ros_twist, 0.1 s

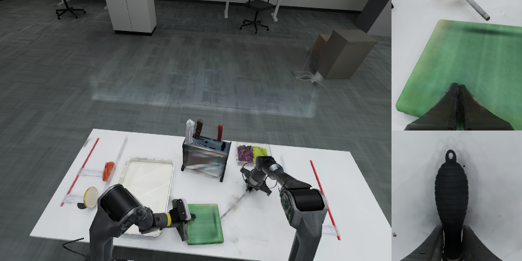R 370 -248 26, -1 0 -100, -71 -71 1, 18. L 210 24 36, 32 -75 -58, -92 -38 -1, 0. Camera -57 24 897, 66 2 -75, 6 -100 3

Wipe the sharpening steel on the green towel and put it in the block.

right_twist: {linear: {x: -0.018, y: 0.017, z: 0.109}, angular: {x: 0.00, y: 0.00, z: 0.00}}
right_gripper: {position: 0.000}
left_twist: {linear: {x: 0.000, y: 0.000, z: 0.000}, angular: {x: 0.05, y: -0.05, z: 0.00}}
left_gripper: {position: 0.000}
